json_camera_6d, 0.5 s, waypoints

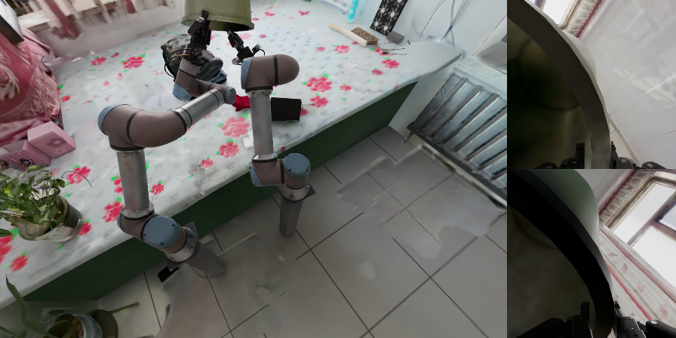R -124 -693 1064, -57 -76 -31, 25 -53 81, 26. L -175 -574 806, 42 -84 -33, -23 25 -94, 26. Camera 1016, -8 -53 -84
{"right": {"position": [-0.124, -0.693, 1.064], "rotation": [0.781, -0.389, -0.489, 0.248, -0.526, 0.813], "gripper": 0.026}, "left": {"position": [-0.175, -0.574, 0.806], "rotation": [-0.875, -0.476, 0.090, -0.235, 0.254, -0.938], "gripper": 0.026}}

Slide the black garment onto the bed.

{"right": {"position": [-0.206, -0.518, 1.018], "rotation": [0.843, -0.535, -0.053, 0.147, 0.134, 0.980], "gripper": 0.000}, "left": {"position": [-0.225, -0.592, 0.736], "rotation": [-0.872, -0.397, 0.286, -0.107, -0.416, -0.903], "gripper": 0.000}}
